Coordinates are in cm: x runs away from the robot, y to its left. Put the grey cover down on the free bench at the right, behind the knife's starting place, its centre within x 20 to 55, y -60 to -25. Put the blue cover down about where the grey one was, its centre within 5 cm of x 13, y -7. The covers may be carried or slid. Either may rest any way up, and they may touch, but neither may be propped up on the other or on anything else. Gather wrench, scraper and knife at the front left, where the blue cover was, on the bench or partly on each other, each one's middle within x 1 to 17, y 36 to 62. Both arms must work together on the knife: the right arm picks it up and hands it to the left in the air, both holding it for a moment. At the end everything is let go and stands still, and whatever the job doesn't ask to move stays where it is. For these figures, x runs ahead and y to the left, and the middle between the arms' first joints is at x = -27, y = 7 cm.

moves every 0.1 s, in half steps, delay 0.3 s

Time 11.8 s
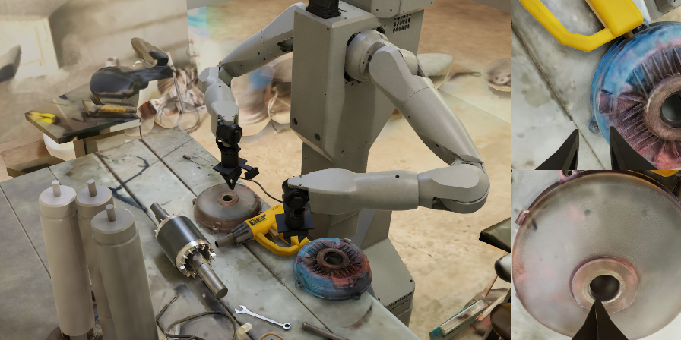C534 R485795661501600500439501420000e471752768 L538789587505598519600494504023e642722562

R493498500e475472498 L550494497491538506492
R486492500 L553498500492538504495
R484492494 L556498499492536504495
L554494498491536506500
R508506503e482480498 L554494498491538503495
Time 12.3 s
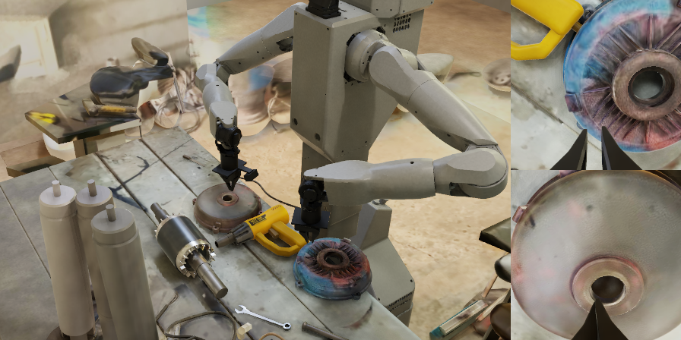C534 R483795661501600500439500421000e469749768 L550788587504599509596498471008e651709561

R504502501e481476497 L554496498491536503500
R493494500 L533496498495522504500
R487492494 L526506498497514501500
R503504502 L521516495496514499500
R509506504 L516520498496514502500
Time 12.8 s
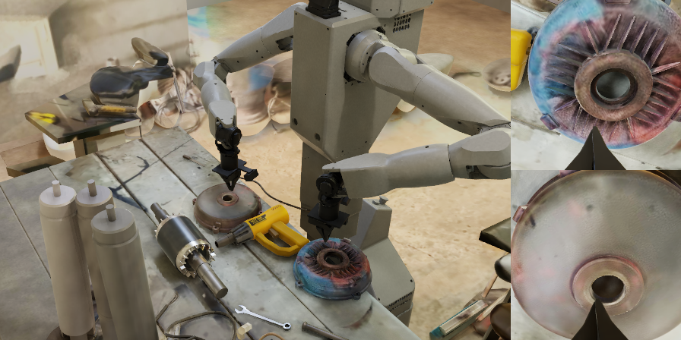C534 R483795661501600500439500421000e467746768 L561788588501600503583501444000e658697562

R503504502e483482496 L516516501499510502500
Re483480496 L509510497
R493494500 L503510495
R495494497 L498512496
R504502501 L497514498
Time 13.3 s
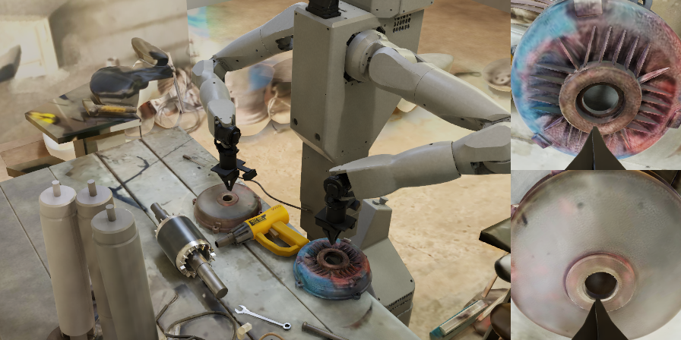C534 R485796662501600501439501420000e465745768 L565792588501600500578500437000e660694563

R506506502 L498516499
Re488484497 L497510501
Re488484497 L497504498
R494494498 L495500497
R496496499 L497500498
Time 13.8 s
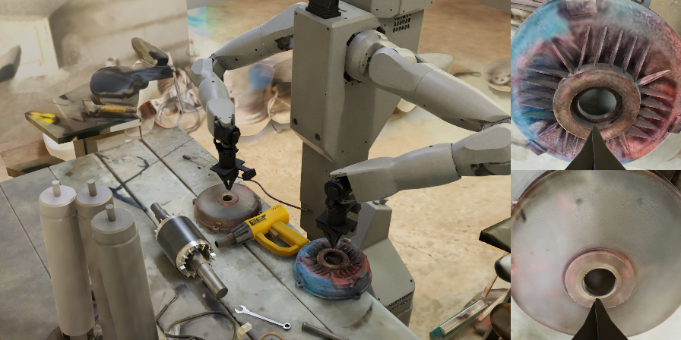C534 R484796661501600500439500421000e464743768 L565795588501600500578500437000e660695563

R503504502 L498498496
R505504503 L497498498
hold
hold
hold
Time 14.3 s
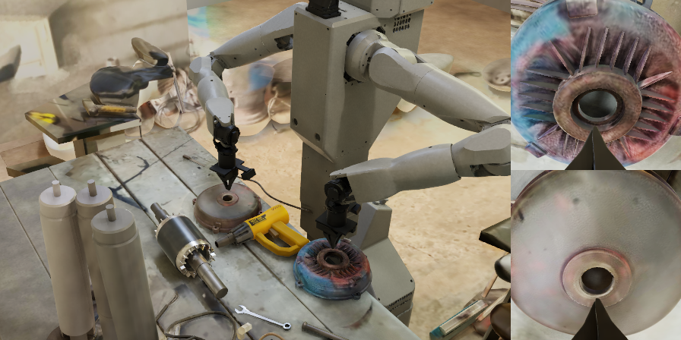C534 R484795661500600500439500421000e463742768 L565795588500600500578500437000e660696563

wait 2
R498516499500502500500 L499514494
R497532501500506500500 L497528491
R500542500501506498500 L497538491
R505548503 L497542498
R506538502 L499538502
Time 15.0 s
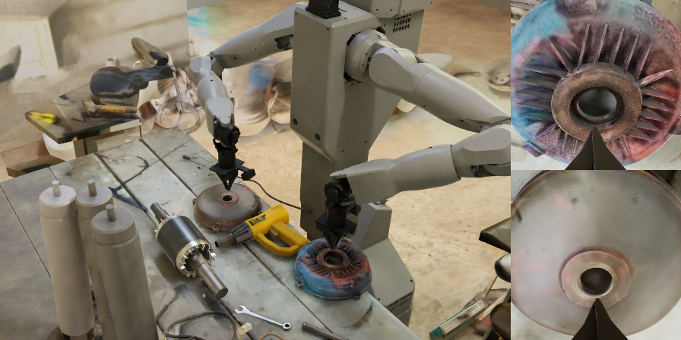C534 R482796661499600499437498422000e463742768 L564797586500600499578499437000e660697563

R507528500 L499534504
R507520500 L499524504
R506520499 L499520504
R506522499500500500514 L501518503
R504524501501500498506 L501520503
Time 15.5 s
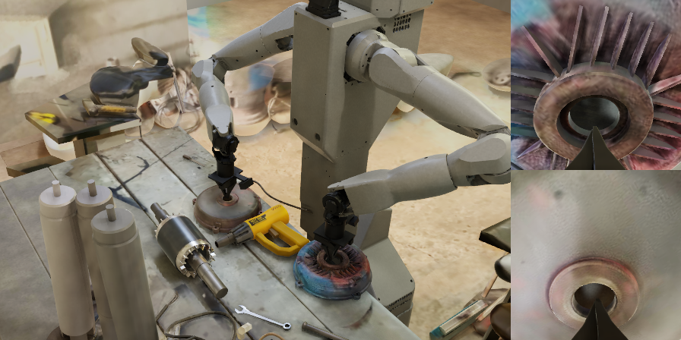C534 R482804661500600500436500423000e466745768 L564805585500600499578500437000e659702563

R506516502501500498506 L501520506501500498514
R504508501 L501520506501500498508
R504502498500500500506 L501514503500500500511
R504500498500498500505 L496508502
R504500498500498500506e510512499 L496506502501500503510
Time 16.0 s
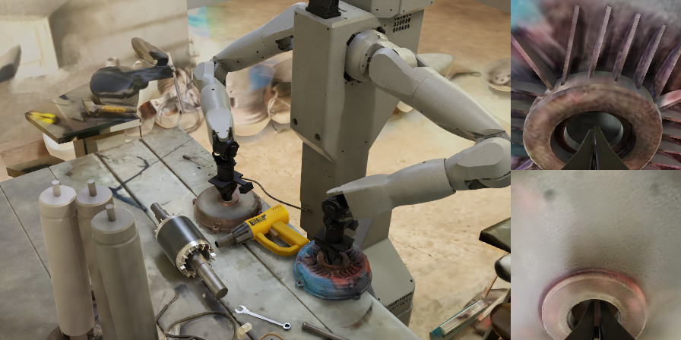C534 R482808661500600500435500424004e467747768 L564809585502600500577498437009e658705563

Re512514501 L493504503502500504508
R506504499500500500511 L493504503502498504511
R501502498500500500510 L493504503502498504510
R501500498500500500519 L493504503502498504518
R501498498500500500519 L493506503501498503517
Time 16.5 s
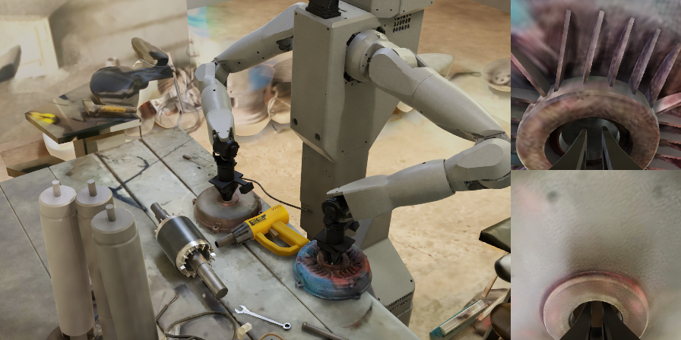C534 R482808662500600500436500423008e468748768 L565809585502600499577498436013e658705564

R501498498500500500531 L493506503501498503524
R501496498500500500531 L492506502501498503524
R501494498500500500531 L492504502501498503536
R501494498500500500531 L492502502501498503536
R500494500500500500531 L492500502501498503536
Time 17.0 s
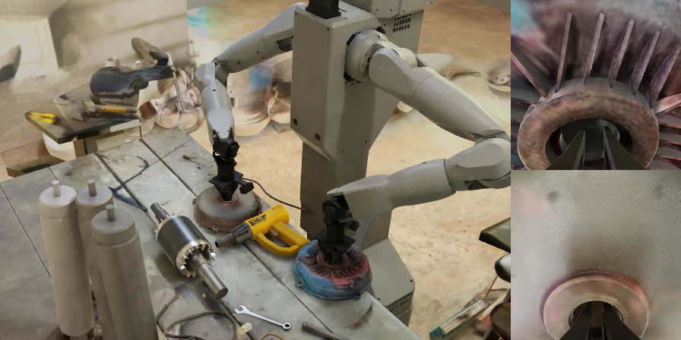C534 R482808662500600501436500423009e468748768 L565809585502600499577498436015e658705564

R502494501500500500531 L492498502501498503536
R502492501500500500531 L492498502501500503535
R502492501500500500531 L492498502501500503535
R502490501501500498531 L493496500501500503532
R502488501501500498531 L493496500501498503531
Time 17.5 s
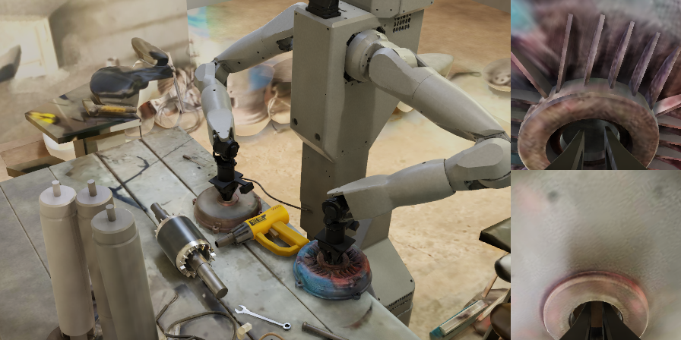C534 R482808662500600500436500423009e468748768 L565809586502600500577498437019e658705564

R502486501500500500531 L493494500501498503531
R502486501501500498531e506506502 L493492500501500503531
R503484502501500498531 L492490497501500503531
R504484501499500497531 L492490494501500503526
R504482501499500497531 L492490494501500503526
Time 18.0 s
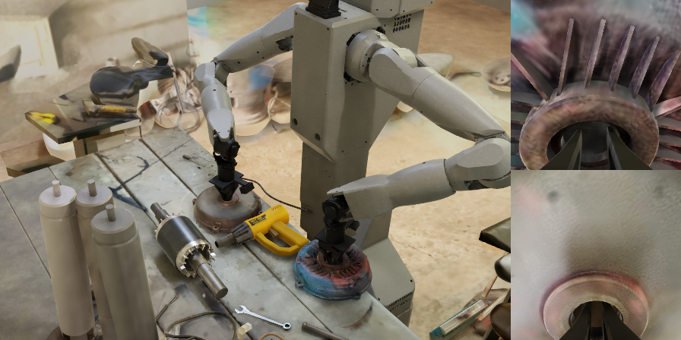C534 R482808662499600500436500423009e468748768 L565809586503600501577498437026e658705564

R504480501499500497531 L490488493499500504526
R504478501501500498531 L490486491498498503526
R503476499501500498531 L491486489499498502526
R503474499499500497531 L492484487498500503526
R501474498499500497530 L492482487498500503526
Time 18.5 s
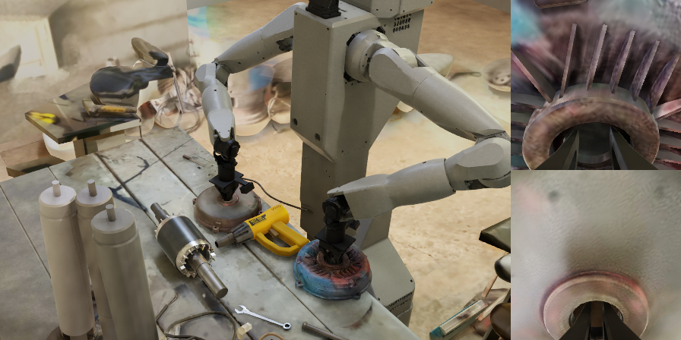C534 R482808662499600501436500423009e469749769 L565809586502600501577499437025e658705564

R501476496499500497529 L494480484498500503526
R499476494498500499529 L492480483498500503526
R499476497498500499529 L492480483496500502526
R501476496499500497529 L490480486496500502526
R499476494498500499529 L489480488496500502526
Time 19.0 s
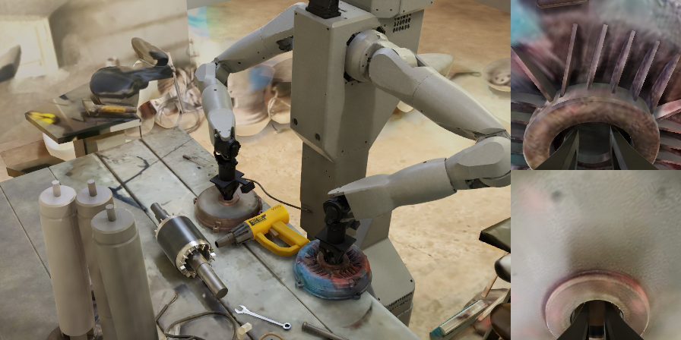C534 R483808662499600501436501423011e469748769 L565809586501600503578501437025e659704563

R497478493498500499529 L489480488496500502526
R495484489496500502529 L489480488496500502526
R493486488496500502529 L490482491496500502526
R492488490496500502528 L487486494498502503526
R493492493496500502528 L487490501499502504526
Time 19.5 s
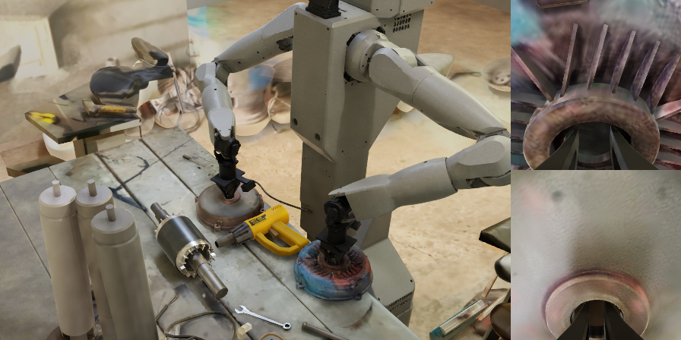C534 R484807664502600503436504423011e469748769 L566808585502600502578499438026e659703563

R496496495499500502528 L491494506501500503526
R499498497500500500528 L496496507502500501526
R500500500500500500528 L498500503502500501526
R500500500500500500528 L498500499500500500526
R500500500500500500528 L499500497500500500526
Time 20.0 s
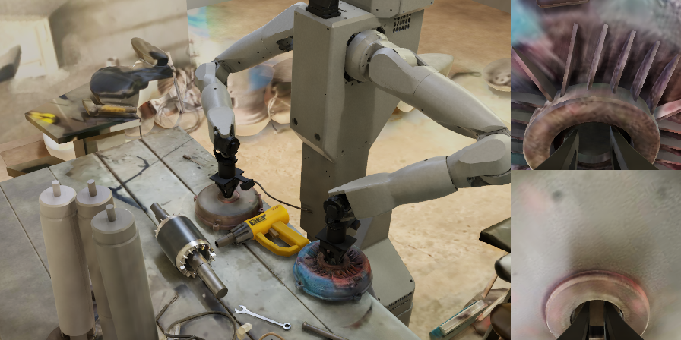C534 R483805662501600501436502423011e468748769 L565806584501600501578500437026e659702563

R500500500500500500528 L499500497500500500526
R500500500500500500513 L498500499500500500513
R500500500500500500513 L498500499500500500513
R500500500500500500513 L498500499500500500513
R500500500500500500513 L500500500500500500513
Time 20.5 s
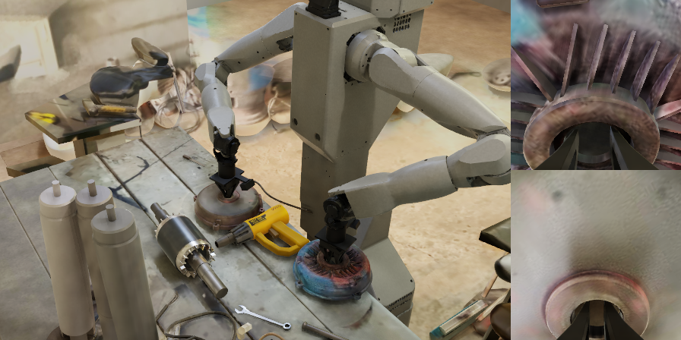C534 R483805662501600501436502423011e468748769 L565806584501600501578500437026e659702563

R500500500500500500513 L499500502500500500513
R500500500500500500513 L501500503500500500513
R500500500500500500513 L499500502500500500513
R500500500500500500513 L500500500500500500513
R500500500500500500513 L500500500500500500513
R497494505500500500529 L504498493500500500526
R493488510500500500529 L510496485500500500526
R489480517500500500528 L518492473498500499526
R484474520500500500528 L523488465498500499526
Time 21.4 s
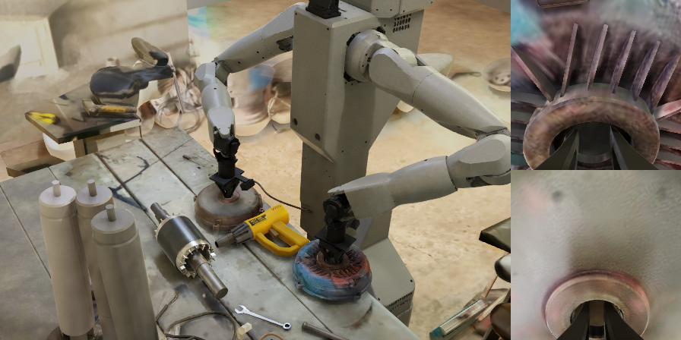C534 R483805662501600501436502423011e468747770 L565806584501600501578500437026e659701563

R480470523500500500528 L520480463498500499526
R478470522499502502528 L516474462498500496526
R477474523501502503528 L502464472498498499526
R476478525502500501528e486470524 L490456479500498500526
R475484527501500498528e488470525 L483450482500500500526
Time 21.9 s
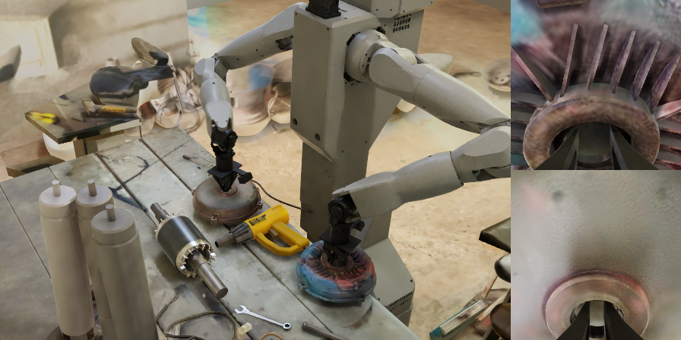C534 R480799667501600501436501423011e467744773 L568803578502600501578499437026e661696563

R470488526500500500528 L482448483500502500526
R464494524501502503528 L485450483499500502526
R464498524501502503528 L489452481498500499526
R464500524500502500528 L490452479498500499526
R465502527500502500528 L486452478498500499526
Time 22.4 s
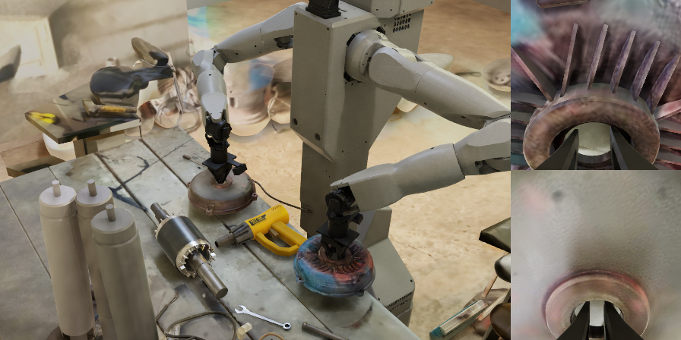C534 R475796672501600502436502423011e465739779 L564792575500600502578501437026e661691562

R464506529502502501528 L478452485499498502526
R465506530503502499528 L473452494499498502526
R467504528503502499528e498476525 L468462508499496502526
R465502527500502500528e496474524 L465472520500496500526
R460500526502502501528 L459486533502496501526
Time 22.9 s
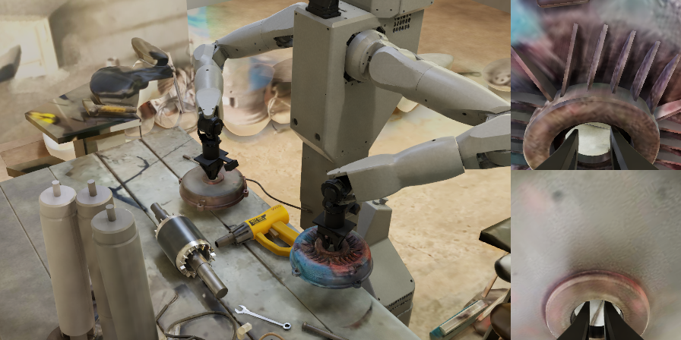C534 R468796677501600501437502423011e465735784 L560781573501600501578500437026e660690562

R458498527501502503528 L459494540502496504526
R456498526501504503528 L459498540502494504526
R458498527499504502528 L463498538502494501526
R461502529502502501528 L462496535500496500526
R464506531502502501528 L458496537501496503526
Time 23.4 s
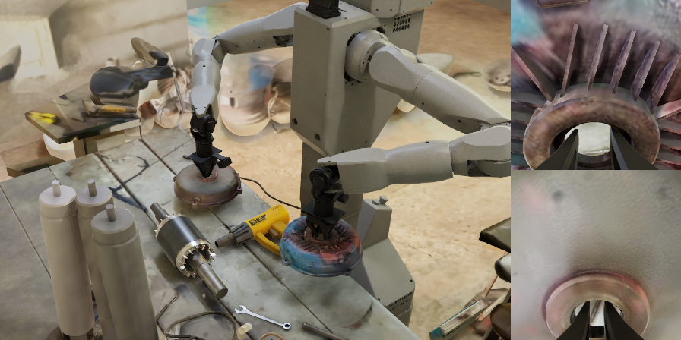C534 R462796681501600501437501422011e465732788 L552778581501600501580500440026e655699561

R464504531503502499528 L458496541501496503526
R463502530501504498528 L459496543501496503526
R458500527502504501528 L459498543501496503526
R455500528501504503528 L459498543501496503526
R455500528501502503528 L460498541501496503526
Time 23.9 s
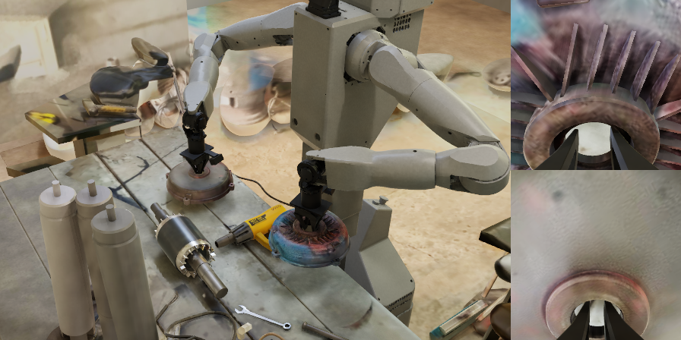C534 R456796686502600501437502422011e465729793 L545777589502600501582498443026e647712560

R458500527502502501528 L461498544502496501526
R458500527502504501528 L460498545502496501526
R458500527500504500528 L461496544502496501526
R456498526500504500528 L457498546502496504526e445530499
R452500528501504503528 L457498546501496503526e443522495
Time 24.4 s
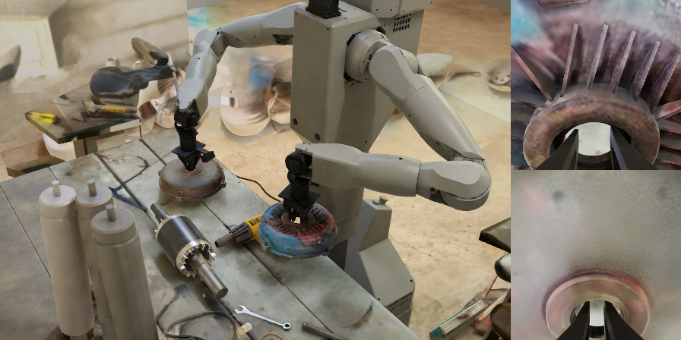C534 R448797691502600501437502422011e466726796 L537778598503600500585497447026e637723561

R452500528501504503528 L453492548501496503526
R453500526502504501528 L445488550499494504526
R454498525502504501528 L438492560501496506526
R453498524502504501528 L441498569503496502526e408522501
R452494525502504501528 L444496573504496501526e403508497
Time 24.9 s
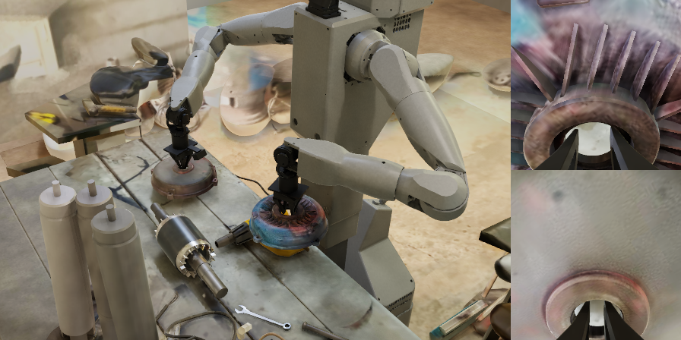C534 R441797694502600500437501423011e466724798 L529777608503600499587497451026e624731562

R448492523501504503528 L441490569502494501526e400504498
R446492524501504503528 L433484561498494503526e396508505
R447492522501506503528 L426484563498496506526
R447492522501506503528 L433486568501496506526
R447492522501504503528 L443492570502496501526e405500513
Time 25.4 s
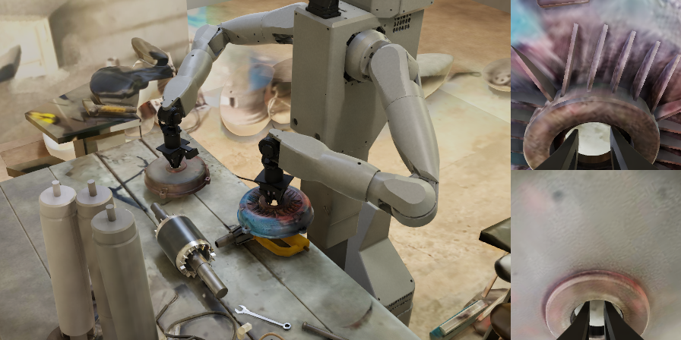C534 R434798698503600501437503422011e466723798 L519779623505600500590496456026e606736563

R445490521499504502528 L451496573503496499526e404486510
R445490521501506503528 L446492570502496501526e400482512
R445490521499506504528 L434482566499496504526
R444490518499504504528 L431480567500496507526
R446490519501504503528 L436488570501496506526e403482526
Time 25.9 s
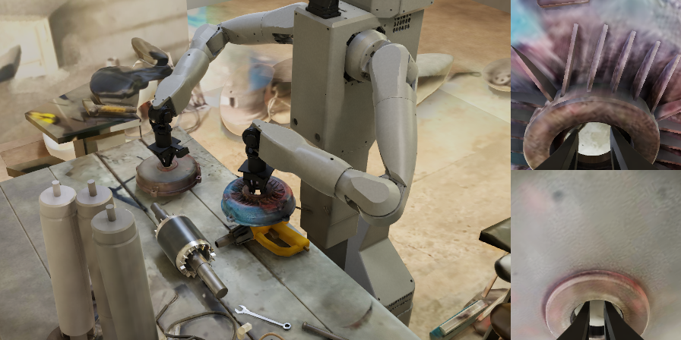C534 R425799701503600501436503423011e465723798 L507780637505600500592495461026e585737566

R444490518501506503528 L448494574502498501526e403470522
R444488518499506502528 L451490573501496498526
R446488519499504502528 L439482570499496502526
R446488519501504503528 L433484571501496506526e408470537
R444488518501504503528 L436488573502496504526e407460534
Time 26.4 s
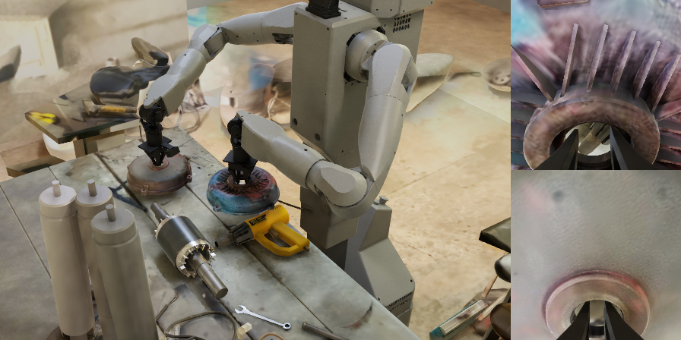C534 R417800703502600501435502424011e465723796 L496780651505600500594495466026e566734572

R443488520501506503528 L444486569500496500526
R445486521501506503528 L445482567499496502526
R459484518501504503528 L461486551502498504526e441466527
R464484517499504502528 L469498546501500503526e447462522
R468486515499504502528 L471502536498498499526
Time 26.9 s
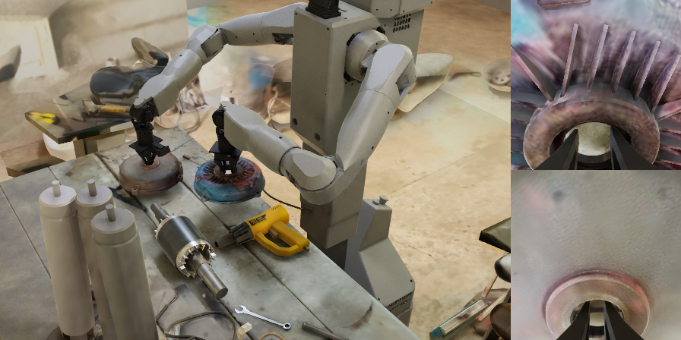C534 R409800705502600501435503424011e464723795 L482779664503600499596497471026e549730579

R466486515501504503528 L465502537500496500526
R468486515501504503528 L469500532501498506526
R474484514501504503528 L486506524502500501526e478482512
R478486514501504503528 L497510515501502498526e483482503
R481486514501504503528 L496512509501500498526
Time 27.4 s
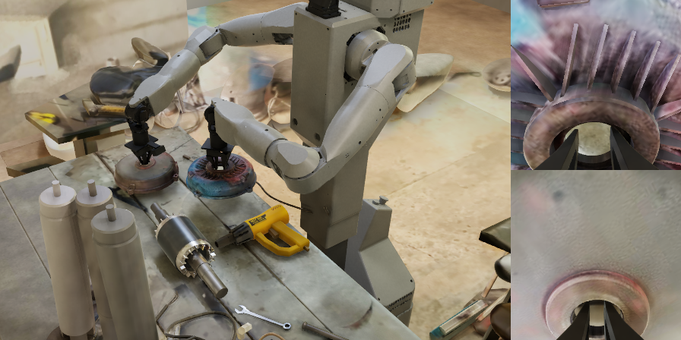C534 R406800706503600501435503424011e463723794 L475782672500600499596500473026e540727585

R481486514501504503528 L489506509501500503526
R481486514501504503528 L485504512501500503526
R482488512501504503528 L489506512501500503526
R486490510501504503528 L494508513502502501526
R491494506499502502528 L497508515502502501526
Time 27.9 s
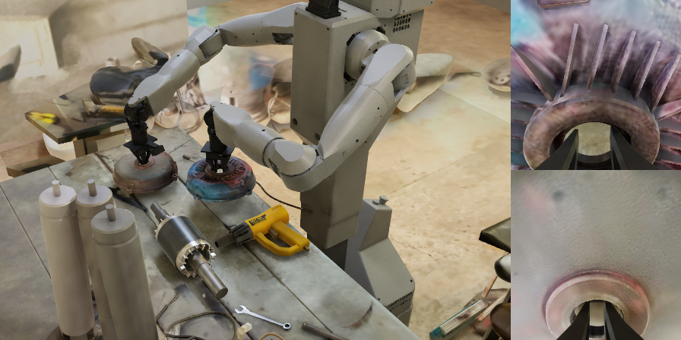C534 R405800706502600501435503424011e463723794 L476786672502600500596498473026e539726585

R499500502500500500528 L497504512501500498526
R501502498500500500528 L495498511500500500526
R502502497500500500528 L492492512502502501526
R502502497500500500528 L491490513501502503526
R501502498500500500528 L494490513501502503526
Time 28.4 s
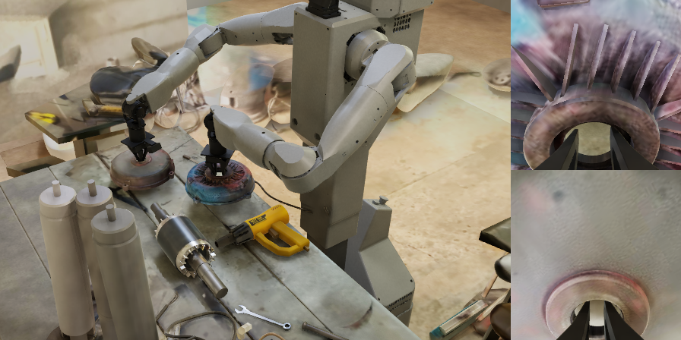C534 R403798708501600501433502425011e463722794 L476789672502600499596497474026e539728586

R501502498500500500528 L494488513502502501526
R502502501500500500528 L493490510502502501526
R500500500500500500528 L494492506502500501526
R502500501500500500528 L496496502500500500526
R500500500500500500528 L498498499500500500526
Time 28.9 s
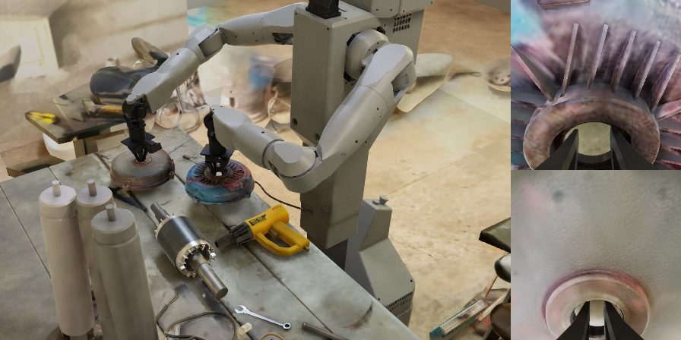C534 R403798707501600501434502425011e463722794 L476788673502600500596498473026e539728587

R500500500500500500528 L500500500500500500526
R500500500500500500528 L500500500500500500526
R499500502500500500528 L500500500500500500526
R500506500500500500528 L500510500500500500526
R500512500500500500528 L500520500500500500526
R502518501500500500528 L502540501500500500526
R502522501500500500528 L504556501500500500526
R503524502501500498528 L506566502501500498526
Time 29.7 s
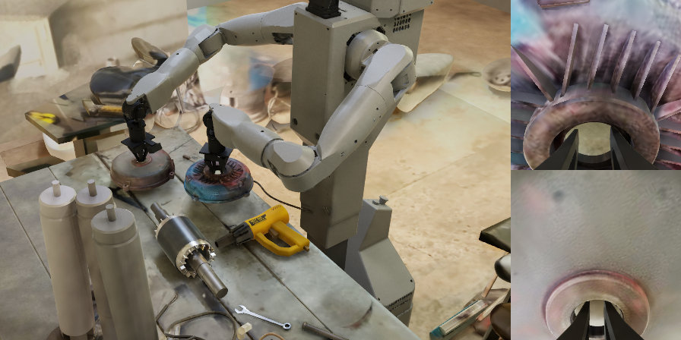C534 R403798707501600501433502425011e463723794 L475788673502600500596498473026e539728587

R503524502501500498528 L508564503499500497526
R502516501501500498528 L505540503499500497526
R502514501500498500528 L504526505500502500526e515534513
R500516500500498500528 L500522507502502501526e517536514
R501520503500500500528 L500526507502500501526
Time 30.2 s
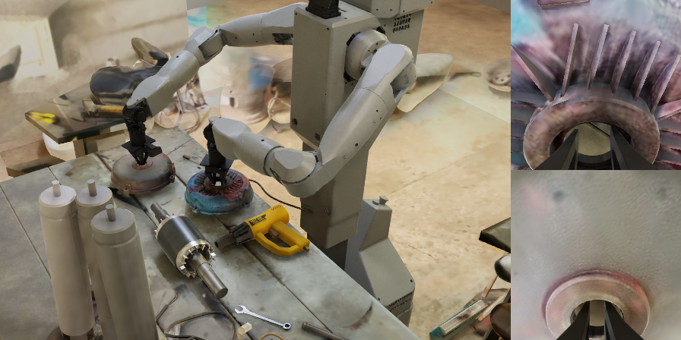C534 R403803707502600501433502426011e463724793 L476801673502600499596498474026e541734589

R501522503500500500528 L508528503501500498526
R503524502501500498528 L509524501498502499526
R503522502501500498528 L507520504500502500526
R503516499500500500528 L504512505500500500526e510522509
R503514499500500500528 L504512505500500500526e512524511
